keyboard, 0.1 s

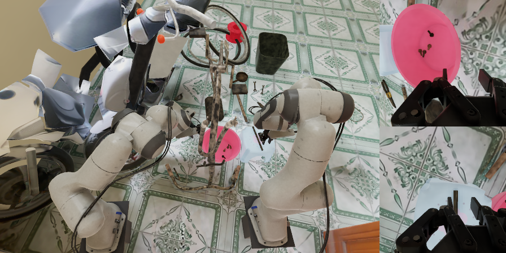R 495 1177 617, 4 98 -21, -99 0 -17, 36. L 59 1222 686, 47 88 -6, -88 48 0, 57. Camera 1424, 1 85 53, 100 -1 0

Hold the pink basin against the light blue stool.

esc
